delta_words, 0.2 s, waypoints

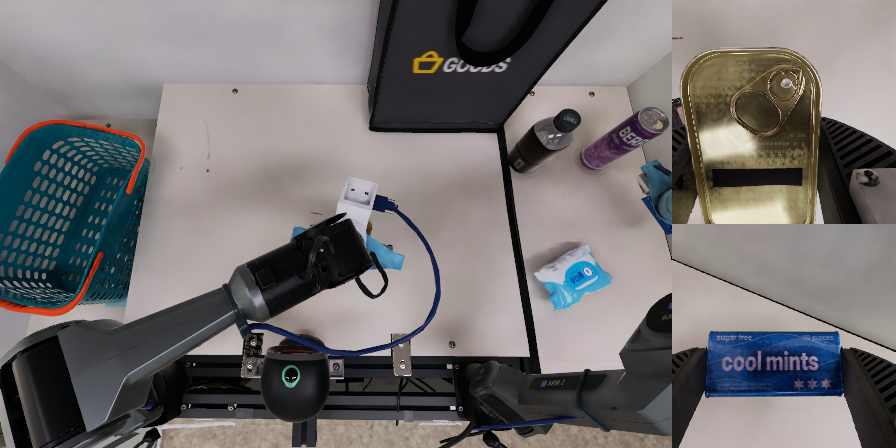R 615 601 198, 55 81 21, 39 -3 -92, 78. L 27 577 125, 11 97 23, 96 -5 -28, 56. Camera 835, 0 96 28, 100 0 0

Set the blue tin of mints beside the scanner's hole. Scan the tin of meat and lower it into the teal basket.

R left 1 up 10 away 4 tipaway 1 ccw 1 tipright 1 close 41 L up 6 away 1 tipaway 1 close 41
